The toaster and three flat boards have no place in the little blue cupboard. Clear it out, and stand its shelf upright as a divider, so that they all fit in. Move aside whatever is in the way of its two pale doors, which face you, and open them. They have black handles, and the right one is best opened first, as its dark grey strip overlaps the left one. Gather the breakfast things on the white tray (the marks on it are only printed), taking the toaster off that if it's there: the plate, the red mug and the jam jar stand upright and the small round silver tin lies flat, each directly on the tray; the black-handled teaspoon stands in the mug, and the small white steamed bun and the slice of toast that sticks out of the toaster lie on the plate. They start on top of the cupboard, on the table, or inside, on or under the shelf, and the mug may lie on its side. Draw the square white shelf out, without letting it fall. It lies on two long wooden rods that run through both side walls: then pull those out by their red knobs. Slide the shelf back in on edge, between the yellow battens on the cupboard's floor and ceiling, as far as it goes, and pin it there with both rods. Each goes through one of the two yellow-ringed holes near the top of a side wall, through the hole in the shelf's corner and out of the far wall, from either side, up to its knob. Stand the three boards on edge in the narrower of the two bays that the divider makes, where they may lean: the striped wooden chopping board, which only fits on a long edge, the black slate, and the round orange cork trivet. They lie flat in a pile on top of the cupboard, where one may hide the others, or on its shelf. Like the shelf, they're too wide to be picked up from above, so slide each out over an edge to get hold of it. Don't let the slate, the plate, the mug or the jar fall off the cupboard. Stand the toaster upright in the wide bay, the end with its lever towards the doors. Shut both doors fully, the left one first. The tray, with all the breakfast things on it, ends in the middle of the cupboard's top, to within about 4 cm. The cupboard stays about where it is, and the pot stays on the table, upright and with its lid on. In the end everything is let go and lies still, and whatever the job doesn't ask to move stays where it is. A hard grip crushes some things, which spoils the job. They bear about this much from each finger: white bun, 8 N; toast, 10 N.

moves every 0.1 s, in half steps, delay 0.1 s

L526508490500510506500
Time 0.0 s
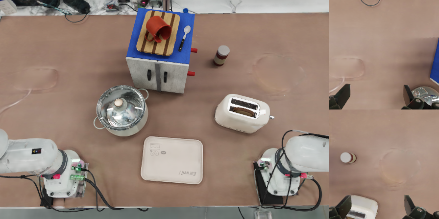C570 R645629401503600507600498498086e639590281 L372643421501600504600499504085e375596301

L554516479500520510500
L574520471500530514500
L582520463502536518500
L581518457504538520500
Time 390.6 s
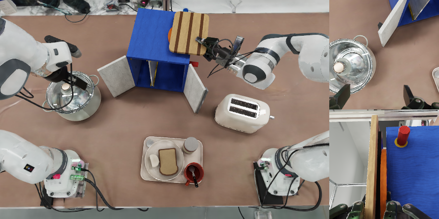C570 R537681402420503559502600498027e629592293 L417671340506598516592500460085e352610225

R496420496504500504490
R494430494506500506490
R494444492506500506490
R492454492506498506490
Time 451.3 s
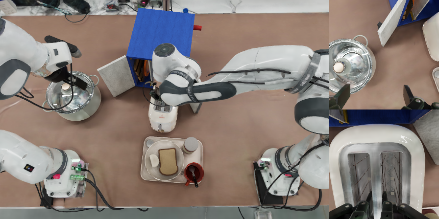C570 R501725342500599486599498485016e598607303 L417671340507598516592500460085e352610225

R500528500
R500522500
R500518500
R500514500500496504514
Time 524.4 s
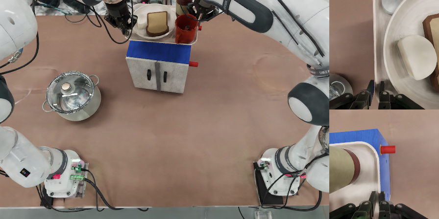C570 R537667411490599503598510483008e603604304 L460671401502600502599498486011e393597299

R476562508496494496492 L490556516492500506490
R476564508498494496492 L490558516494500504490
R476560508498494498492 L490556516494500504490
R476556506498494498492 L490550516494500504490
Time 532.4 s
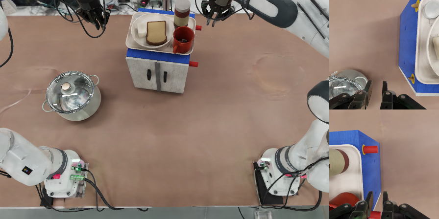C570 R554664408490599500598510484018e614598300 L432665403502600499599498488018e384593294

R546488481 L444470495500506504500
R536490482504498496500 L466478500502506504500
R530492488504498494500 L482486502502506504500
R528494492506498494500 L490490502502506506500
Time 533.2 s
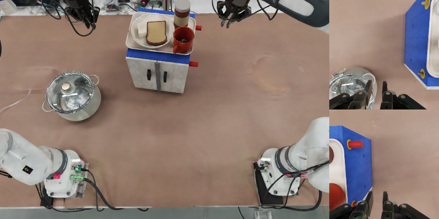C570 R565660403490599499599510486018e625593296 L426663403501600499599499486018e382593291

R516492502506502494500 L498488504
R516490502506502494500 L500492504
R510490504506502494500 L500496504
R506492506506504494500
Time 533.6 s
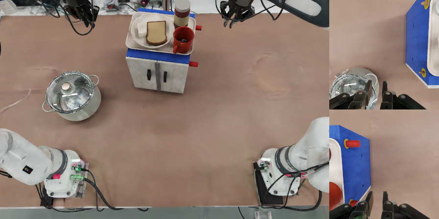C570 R567660402489599499599510487018e628593295 L425661403500600500599500485018e382593291

R504494508506504494500 L500504502
R502496508506504494500 L500504502
R500496508506504494500 L500504504
R500496508506504494500 L500504504
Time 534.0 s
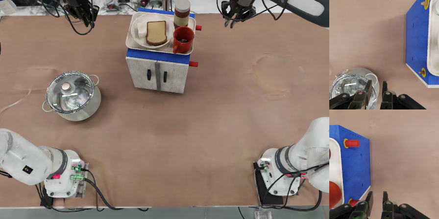C570 R568659402490599499599510487018e629592295 L425661402500600500599500485018e382593291

R498496508506504496500 L500504504
R496496508 L500504504
R496496508 L500504504
R498498504 L502504502
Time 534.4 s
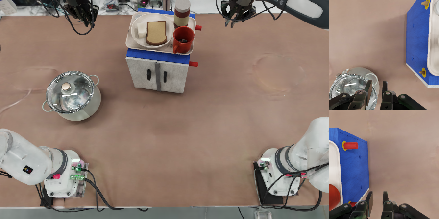C570 R568659402492600501599508485018e628592295 L425661403500600500599500485018e382593291

L502502502
hold
hold
hold
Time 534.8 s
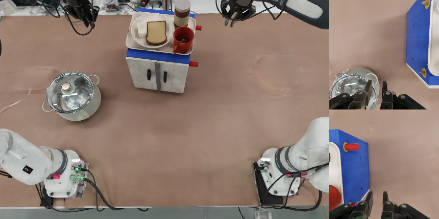C570 R567659403492600502599508485018e629592295 L425662403500600499599500485018e382593291

hold
hold
hold
hold
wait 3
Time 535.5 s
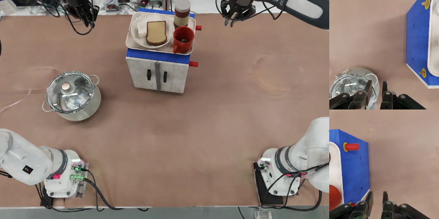C570 R568659403492600502599508485018e629592295 L425661403500600500599500485018e382593291

hold
hold
hold
hold
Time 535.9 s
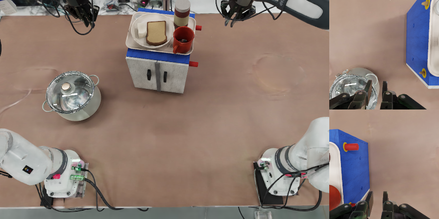C570 R568659403492600502599508485018e629592295 L425661403500600500599500485018e382593291

hold
hold
hold
hold
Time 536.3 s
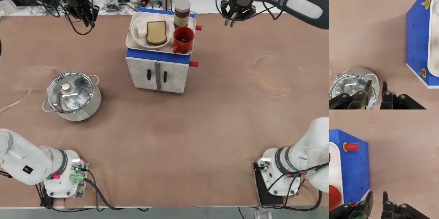C570 R568659403492600502599508485018e629592295 L425661403500600500599500485018e382593291

hold
hold
hold
hold
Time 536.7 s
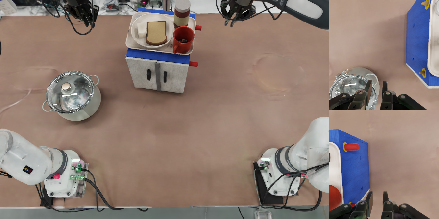C570 R568659403492600502599508485018e629592295 L425661403500600500599500485018e382593291

done
